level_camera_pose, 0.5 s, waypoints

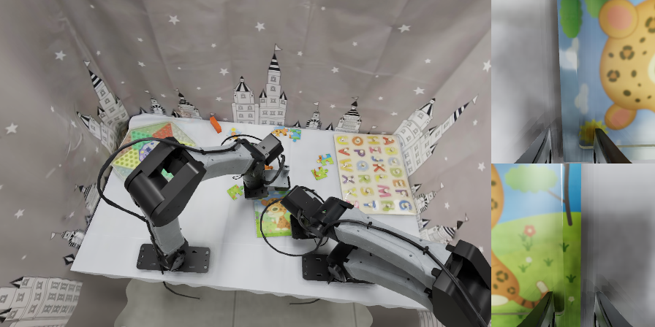R 171 811 219, -1 98 20, 100 -1 6, 28. L 41 811 332, 18 98 0, 6 -1 -100, 29. Camera 827, 0 88 47, 100 0 0
R543703305499598520600499506028 L510703333518598500506499400029

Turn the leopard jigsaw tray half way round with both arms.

R542703305498598521600501506003 L511703333519598500506499400003
